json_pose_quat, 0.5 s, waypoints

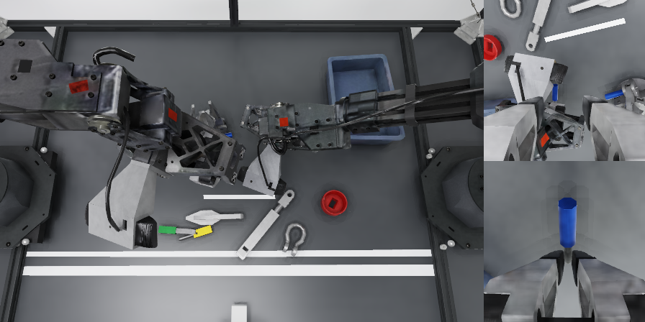R 137 -93 36, 32 -12 -94, 35 94 0, 5. L -3 40 242, -3 -30 -95, 31 91 -29, 30. Camera -130 -14 704, 29 1 -96, 0 -100 -1
{"right": {"position": [0.137, -0.093, 0.036], "rotation": [0.171, 0.173, 0.969, -0.032], "gripper": 0.005}, "left": {"position": [-0.003, 0.040, 0.242], "rotation": [0.009, 0.156, 0.976, -0.150], "gripper": 0.030}}

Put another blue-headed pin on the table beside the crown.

{"right": {"position": [0.137, -0.093, 0.028], "rotation": [0.172, 0.172, 0.969, -0.032], "gripper": 0.000}, "left": {"rotation": [0.008, 0.155, 0.976, -0.151]}}
